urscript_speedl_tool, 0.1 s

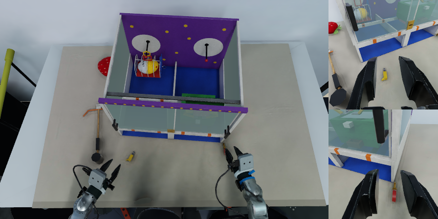R 246 911 211, -25 31 92, 97 3 25, 33. L -194 874 152, 47 27 84, 87 2 -49, 31. Camera 1044, -1 92 39, 100 1 0

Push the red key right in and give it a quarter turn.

speedl(in_tool([-0.103, 0.011, 0.019, -0.17, -0.30, 0.04]), a=5) # right
rq_move(150) # right
speedl(in_tool([0.000, 0.000, 0.000, 0.00, 0.00, 0.00]), a=5) # left
rq_move(156) # left
